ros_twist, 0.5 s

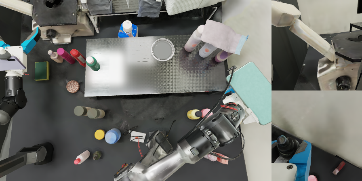R 168 -587 237, 31 -67 -68, -91 -42 0, 44. L 538 275 207, 100 2 -1, 1 -99 -13, 157. Camera 120 -193 855, 15 0 -99, -10 -100 -1

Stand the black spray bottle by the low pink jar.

right_twist: {linear: {x: -0.102, y: -0.042, z: -0.235}, angular: {x: 0.03, y: -0.02, z: -0.28}}
right_gripper: {position: 0.033}
left_twist: {linear: {x: 0.000, y: 0.000, z: 0.000}, angular: {x: 0.00, y: 0.00, z: 0.00}}
left_gripper: {position: 0.157}
